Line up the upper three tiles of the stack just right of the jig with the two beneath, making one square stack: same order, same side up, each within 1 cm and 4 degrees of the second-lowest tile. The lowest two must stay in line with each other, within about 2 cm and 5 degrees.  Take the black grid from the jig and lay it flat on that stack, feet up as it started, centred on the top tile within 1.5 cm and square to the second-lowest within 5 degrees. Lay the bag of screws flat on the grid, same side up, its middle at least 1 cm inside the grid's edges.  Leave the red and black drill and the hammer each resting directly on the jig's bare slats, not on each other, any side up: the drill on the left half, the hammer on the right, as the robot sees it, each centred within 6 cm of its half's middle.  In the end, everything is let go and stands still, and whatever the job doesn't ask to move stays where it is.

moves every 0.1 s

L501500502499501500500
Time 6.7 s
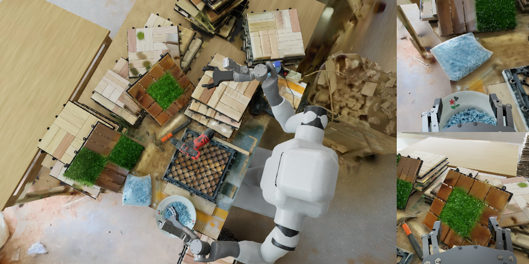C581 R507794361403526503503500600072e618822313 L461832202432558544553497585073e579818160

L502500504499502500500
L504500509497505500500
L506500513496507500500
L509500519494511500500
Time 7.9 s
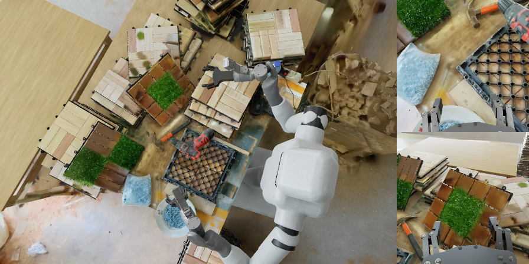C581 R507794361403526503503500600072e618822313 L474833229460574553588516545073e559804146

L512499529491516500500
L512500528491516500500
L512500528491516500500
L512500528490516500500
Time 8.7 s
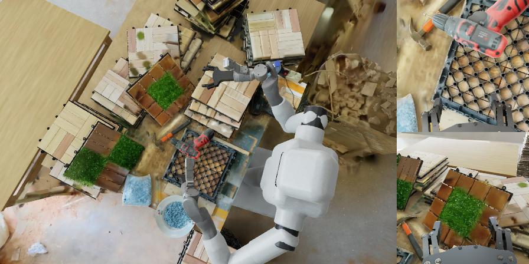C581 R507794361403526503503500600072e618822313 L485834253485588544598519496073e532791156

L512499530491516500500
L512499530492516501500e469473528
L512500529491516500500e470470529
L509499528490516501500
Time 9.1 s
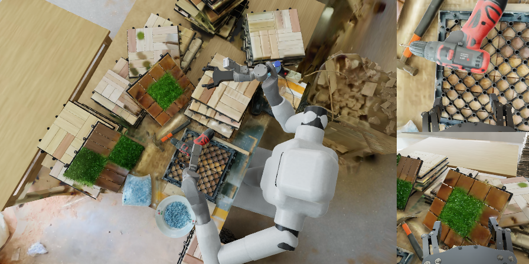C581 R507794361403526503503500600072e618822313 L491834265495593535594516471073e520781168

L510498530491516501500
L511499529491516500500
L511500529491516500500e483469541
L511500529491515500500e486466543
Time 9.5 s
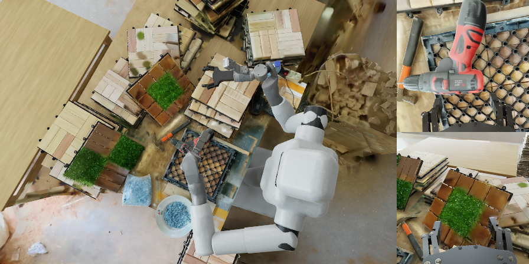C581 R507794361403526503503500600072e618822313 L497834277503597523585510448073e513772185

L507499525491514502500
L505499516494509501500
L504500513496507501500
L504501513496507500500e499479523
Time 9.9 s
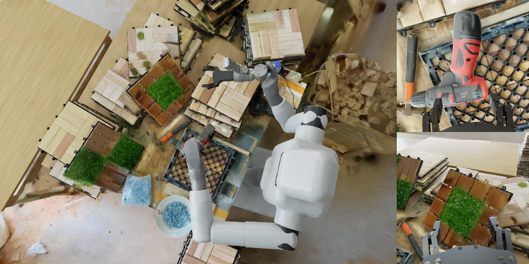C581 R507794361403526503503500600072e618822313 L500834285506599515577505436073e511766197

L506500514496507500500e499476524
L498499508496505502500
L501500507497504501500
L503500506498504500500
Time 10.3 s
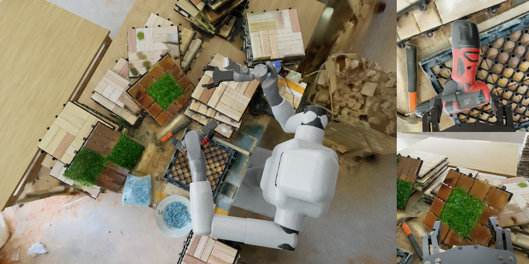C581 R507794361403526503503500600072e618822313 L501834288506599510572503431073e511760204

L503500506498504500500e501483513
L502500506498503500500e502479514
L497499504498503502500
L499500504498502501500
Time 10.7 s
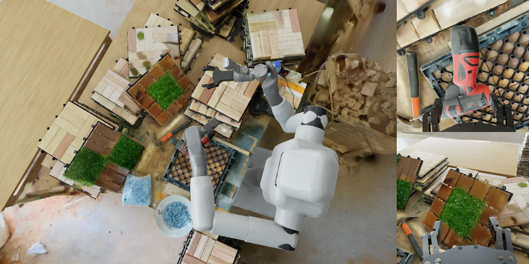C581 R507794361403526503503500600072e618822313 L503834291507600507569501427073e512754209

L501500504498502500500
L501500503e502488507
Le501489503
L496499499
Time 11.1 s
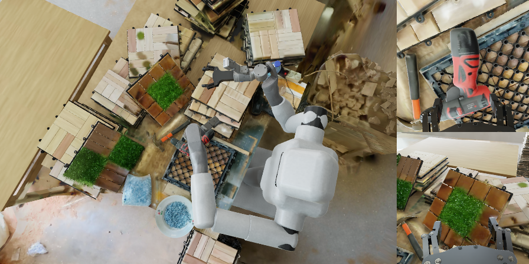C581 R507794361403526503503500600072e618822313 L503834292507600506568499426073e512752211

hold
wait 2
L500504500
L500508499
L502518498
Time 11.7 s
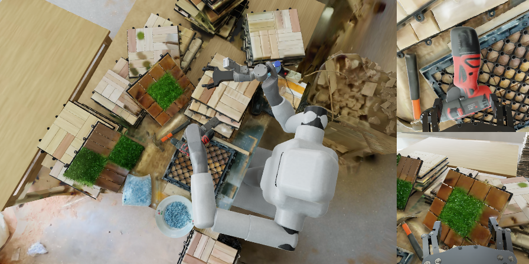C581 R507794361403526503503500600072e618822313 L503835292507600506567500426073e512752211

L502526497e501503502
L503531497e501505504
L499527496
L502524498
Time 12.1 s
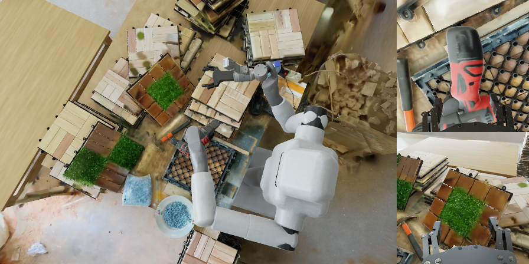C581 R507794361403526503503500600072e618822313 L503845291507600506567500426073e513755213

L502514499
L501512499
L500512500
L501513499
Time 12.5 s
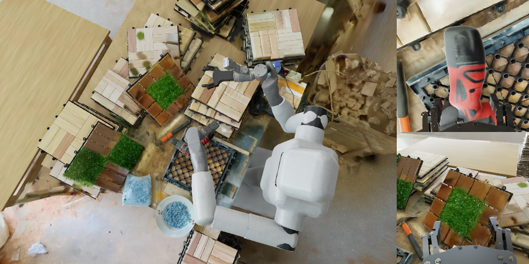C581 R507794361403526503503500600072e618822313 L503852291507600506567500426073e513758213

L501510500
L501509500e501500503
L501507500e501499503
L499506499
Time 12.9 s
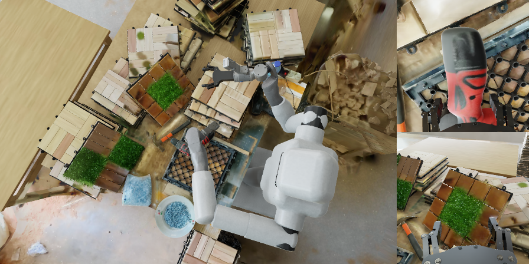C581 R507794361403526503503500600072e618822313 L504855291507600506567500426073e513759214

L499507500
L501507500
L501504500500499500460
L501502500500499500460
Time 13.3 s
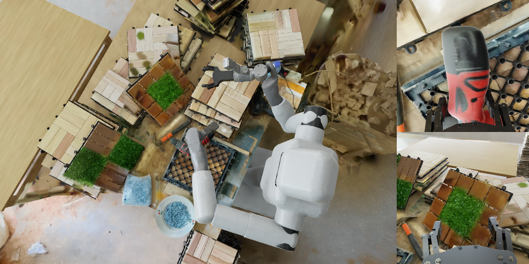C581 R507794361403526503503500600072e618822313 L503857291507600506568500426058e514760215

L501501500500500500460
L501501501500500500460
L500501501500500500460
L501501501500500500460
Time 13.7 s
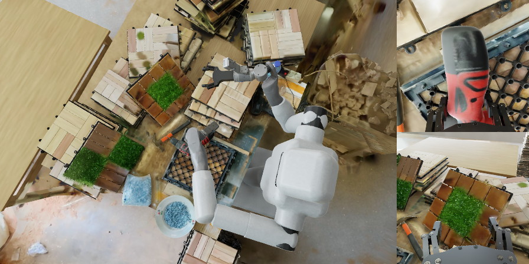C581 R507794361403526503503500600072e618822313 L503857291507600505568499427056e514760215

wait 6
L501498500
L501494500
L501487499
L500479498501501500490
L499477490501504501490
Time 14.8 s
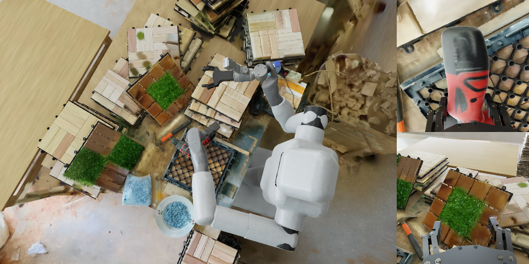C581 R507794361403526503503500600072e618822313 L504854290507600505567499426056e513758213

L500479482501508500490
L503487473501511500490
L503493467501512501490
L503496474500509500490
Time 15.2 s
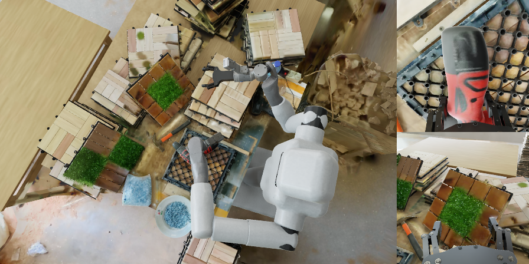C581 R507794361403526503503500600072e618822313 L506849278508600504554499416056e511752202

L503496475500510500490e498483480
L503495470501513501490e499481476
L501495473500509501490
L501498476500508500490
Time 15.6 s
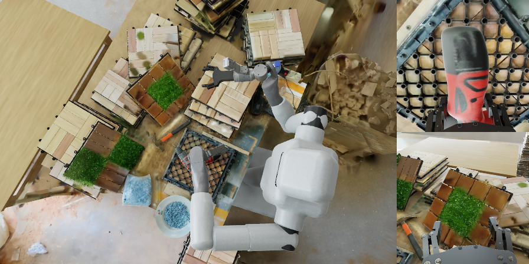C581 R507794361403526503503500600072e618822313 L508849267509600503541499409056e510747193

L503499478501509500490
L502500480500507500490
L501503488501505501490
L500506492501503501490
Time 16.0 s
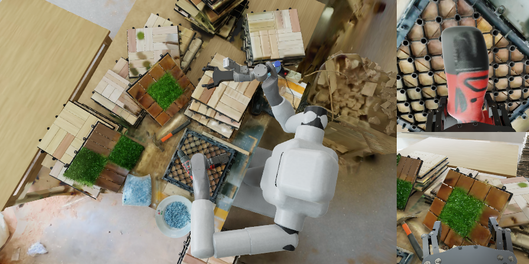C581 R507794361403526503503500600072e618822313 L510851260508600502532499405056e510746188

L500507493500502500490e501496498
L500506497e500497502
L498504500
L498504502
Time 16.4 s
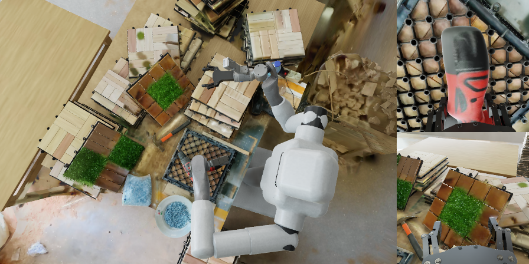C581 R507794361403526503503500600072e618822313 L510854258509600502530499405056e510746188

L499505502
L499504502
L498503502
L498503502
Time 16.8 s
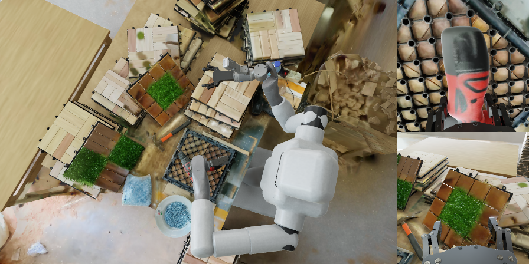C581 R507794361403526503503500600072e618822313 L510856258509600502530499405056e510747189

L499501502
L498501502
L498501502
L498501502
L499501502
L499501502
L498501502
L498501502
R500501501500499499500 L499501502501500500518
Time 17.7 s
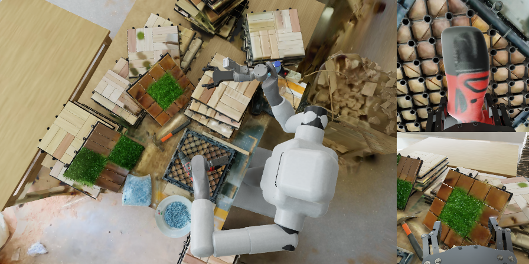C581 R507794361403526503503500600072e618822313 L510856258509600501530499405056e510747189

R500501503501499498500 L499501502501500500518
R500503507501497496500 L499500501501500501515
R500505509502495494500
R500506514503494491500 L500497499
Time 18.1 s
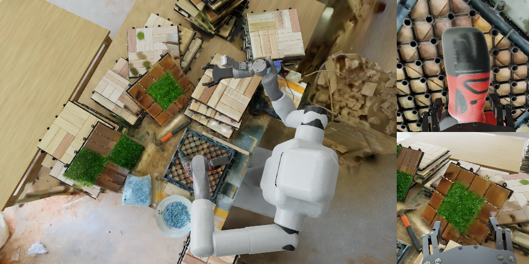C581 R507795363405531499499498600072e618821320 L510857259508600503530500404072e510747189

R500507516503493489500 L499494499
R500508519504491487500 L499487499
R500509520504490486500e511466557 L500481500
R501509521504491486500e512460556 L499473501
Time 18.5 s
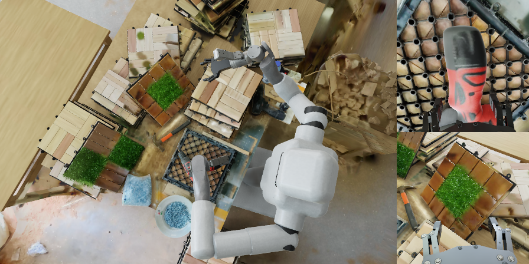C581 R508799370414550488483494598072e621809343 L510851258508600502530500405072e511744187

R502511523505491485500 L500468501
R501510522504490486500 L500467505502498498500
R500509522504491486500 L501469508503496497500
R500509522504491486500e497448537 L501475513504494496500
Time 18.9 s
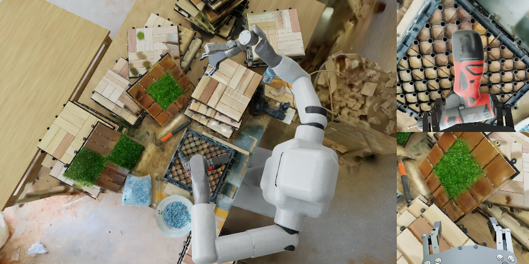C581 R508803378429567479467494594072e620792359 L511839261512599505533501406072e512740185

R501508522505491486500e494445533 L503480518505493494500e502493500
R503510526506491485500 L504487522507491492500e500499501
R501508522504490486500 L504492525508490492500
R502506523504491488500 L506496526508489490500
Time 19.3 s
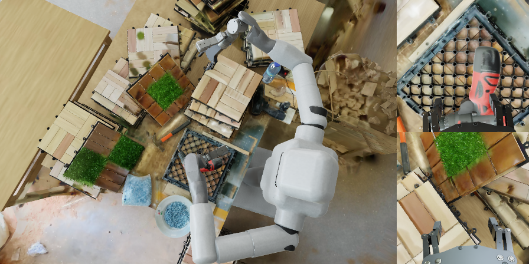C581 R509808386448581474452497588072e614773369 L513834270522596517546505411072e512740185

R506506524505491488500 L506497527509488489500
R515509525506491489500 L506497528509488490500
R522511526507489489500e488453505 L506497527508488490500
R530512527507490490500e495461503 L506497525508489490500
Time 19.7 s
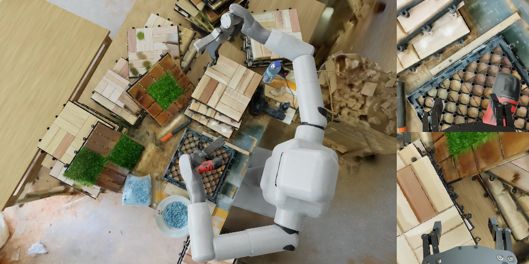C581 R512813391461588473442499581072e608758372 L516833281531590532560508420072e511746185

R535513526507490492500e501469501 L505498523507490491500
R530510522506492494500 L503498516505492493500
R527509517505493496500 L503498516505493494500
R527511512504492497500 L504497518506492493500
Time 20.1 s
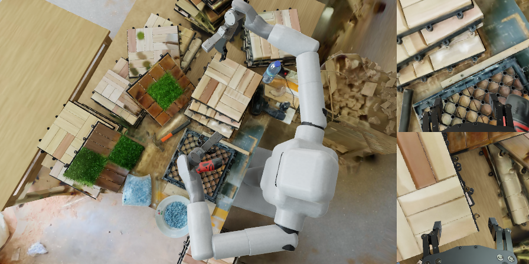C581 R526818400473593477430498571072e610749372 L518832290536582545571508430072e510752185

R530513512504493496500 L504498517505492493500
R530513512504492496500 L504498517505492493500
R530513512504491496500 L505497519506492492500e501522498
R529513513504492496500 L505498518506492493500e502522498
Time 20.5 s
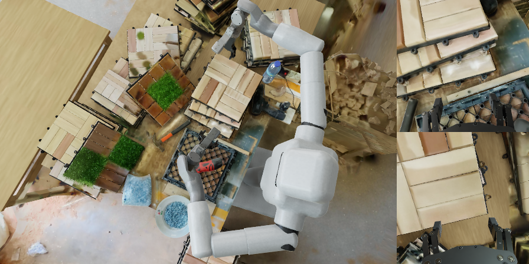C581 R537823404480596479422498563072e613748373 L520831297538575554578506438072e510758185

R527512512504493496500 L504498516505492493500
R525511510503494497500 L503498513504494494500
R521509507502495497500 L502498512504495495500
R515507506502496498500 L503499509503496496500
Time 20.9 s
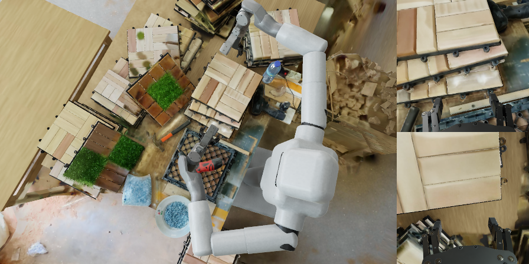C581 R547828409487597482417499555072e617748373 L521830303538568563584503446072e511763185

R511505505502497499500 L503499508503497497500
R511505504501497499500 L503498507502497497500
R510505503501497498500 L502498506502498497500
R508504504 L501498505502498498500
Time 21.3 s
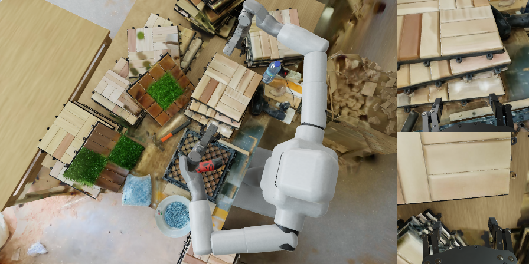C581 R551830411489598484414499551072e618748372 L521830306538564567586501450072e511766185

R507503503501499499500 L501499504
R507503502 L502499503501499499500
R506503502500498499500 L502499503501499498500
R506503502e499495500 L502498504501499498500
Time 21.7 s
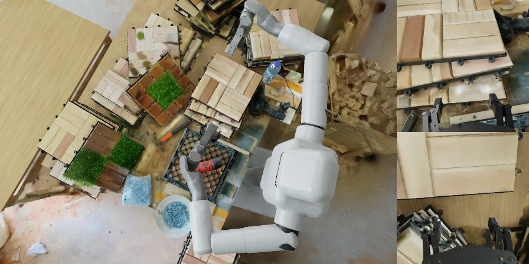C581 R553830411490598484413499550072e619749372 L522830307538563568587501451072e511767185

R506503502501499499500e500494500 L501498504501499498500
R502500502 L501499502
hold
hold
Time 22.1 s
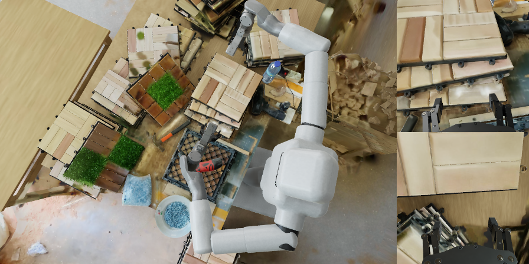C581 R554831412492598485413500549072e619747372 L522830308538562569588499452072e512767186

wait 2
R500502500 L501501503499499501500
R500504499 L502503505497500502500
R501509498 L508508511493501504500
R502513497 L509514516490500506500
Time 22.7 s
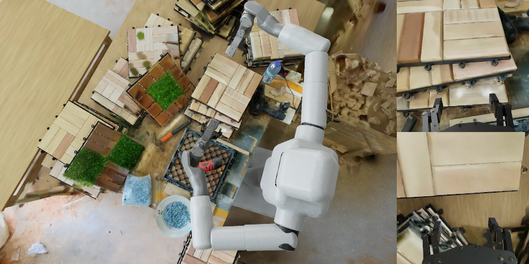C581 R554833412491598485413499549072e619747372 L524832311535568565588500453072e511766192

R503516497 L512517521488501507500
R503518496 L513519523486501508500
R502517495 L512518524487501508500
R502516495 L512517522488501507500
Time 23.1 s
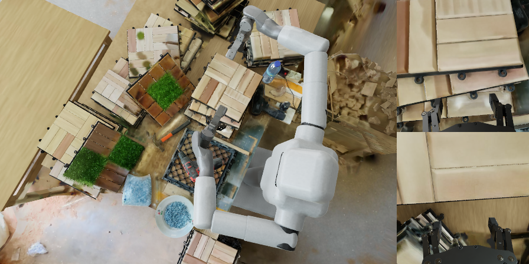C581 R555840411491598485413499549072e618748372 L529840320528582550588500452072e513765209

R500512493 L509513519491500505500e511504536
R499509491 L508508517494500504500e511506528
R495505490 L508504513
R495502489 L507501509
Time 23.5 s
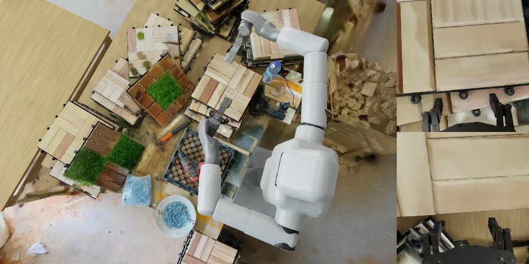C581 R554843408491598485413500549072e618748372 L532843326524586544587500451072e516766220

R492500488500498500500 L503501502500498500500
R490500489500497500500 L502500497500497500500
R486499486499496500500 L503499491500497499500
R483499483499495501500 L502499488500497499500
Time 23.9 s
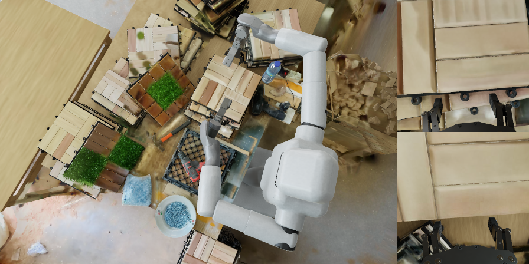C581 R550843404493599486411500546072e617748373 L532843324522587544590500456072e516767218

R484499484499495501500 L502499489
R486499486499495501500 L502498491501499500500e497509487
R487499487499496501500 L502498492501499500500e498509489
R491499491 L504498496
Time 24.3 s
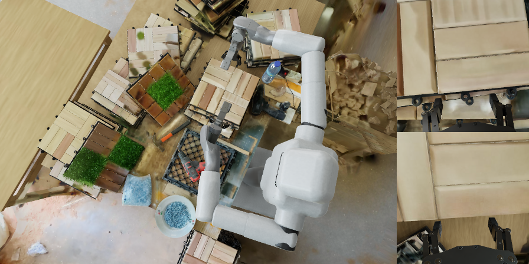C581 R547843400493599485409500541072e615748373 L532843320520587545591501458072e515770213

R492499491499498500500 L503498497
R491499491499498500500 L503498496
R490499490499497501500 L503498496500500499500
R491499490498497501500 L503498496
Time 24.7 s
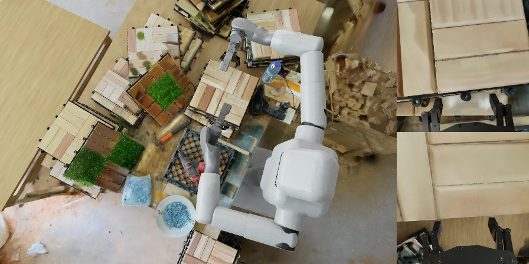C581 R545843399494599486408500540072e613748373 L532843319521587545591500458072e514770212

R492499491498498501500 L502498496
R492499491499498501500 L502498497
R494499493 L502498499
R495499494 L502499501
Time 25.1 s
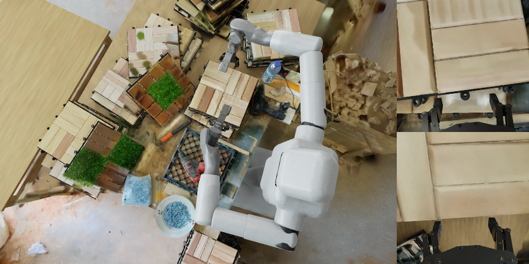C581 R544843398494599485408500538072e613748372 L532843317521587545591500458072e514770210

R495499494 L502499501
R495499494 L502499501
R495499494 L502499501
R495499494 L502499501
R495499494 L502499501
R495499494 L502499501
R496499497 L501499499
R497499499 L501499497
R502499504 L498499494
R507499509 L494499490
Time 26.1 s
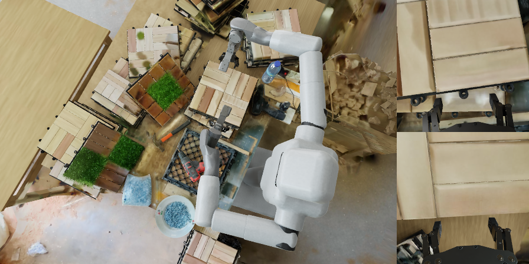C581 R544843399493599484407499537072e613748372 L532843316522586545591500458072e514769209

R516500508 L488500491
R524500503 L483500494
R530500495 L478501500
R532499489 L474501505
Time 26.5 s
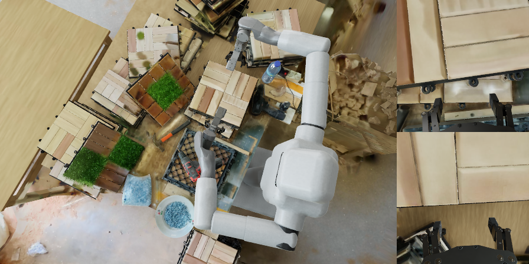C581 R554843399494599485407500537072e622749372 L525843314522586545590499457072e513768207

R520499492 L484501504
R516502492 L486504504
R521506490 L485508506
R519515490 L485515506
